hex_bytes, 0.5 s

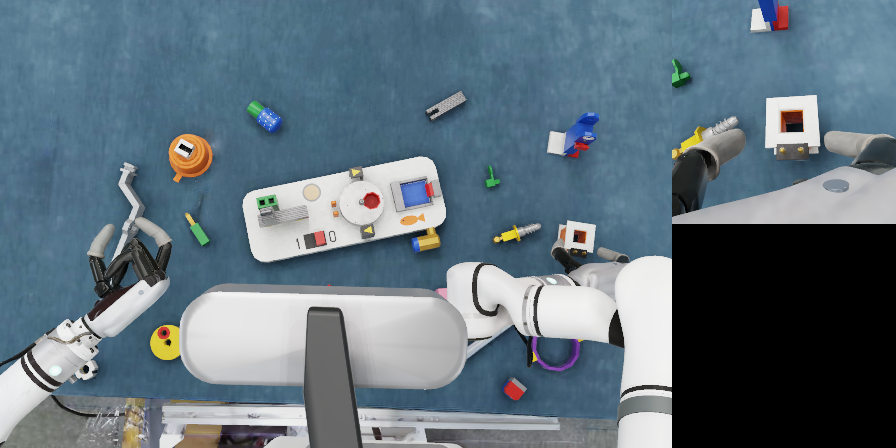R 371 1056 124, 2 72 70, 98 13 -17, 57, tips -3 84 136, -15 132 153, -14 79 81, -30 80 71, -46 83 61. L -274 900 135, -20 27 94, 98 2 20, 29, tips 0 90 125, 20 118 147, 18 80 82, 34 81 71, 54 79 71. Camera 1120, 0 99 15, 100 0 0

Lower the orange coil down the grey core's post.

7C485092772A8207276D6800800800800800800800800800800800800800800800800800800800800800A1D800800800800800800800800800800800800800800800
